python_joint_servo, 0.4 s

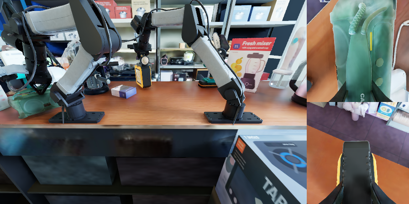R joints 48 133 136 -54 17 17, 434 92 196, 61 25 -75, 41 -91 4, 28. L joints 74 39 36 -62 0 -64, 46 468 109, 12 39 -91, 65 66 37, 19. Camera -418 -10 279, 90 2 -43, 2 -100 -1
right.servo_j([0.832, 2.328, 2.374, -0.945, 0.293, 0.291])
right.gripper.move(0.028)
left.servo_j([1.289, 0.687, 0.626, -1.083, 0.000, -1.109])
left.gripper.move(0.019)

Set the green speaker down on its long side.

right.servo_j([0.841, 2.285, 2.380, -0.927, 0.315, 0.313])
right.gripper.move(0.000)
left.servo_j([1.331, 0.642, 0.730, -1.109, 0.030, -1.074])
left.gripper.move(0.000)
